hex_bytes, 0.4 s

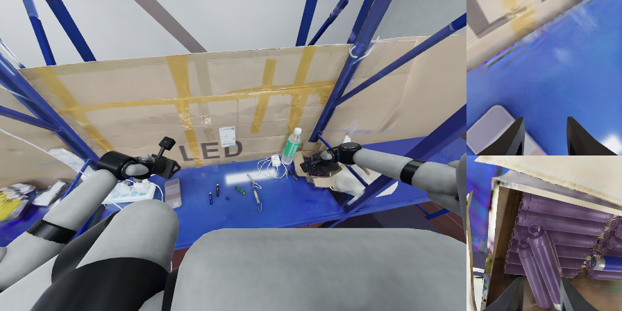R 427 581 457, 19 97 17, -22 -13 97, 23. L -245 477 395, 28 77 58, 91 -1 -42, 26. Base. Camera 652, 0 72 70, 100 1 0

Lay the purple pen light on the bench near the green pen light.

8178168D87FA80A803BF5800800800800800800B63800800800
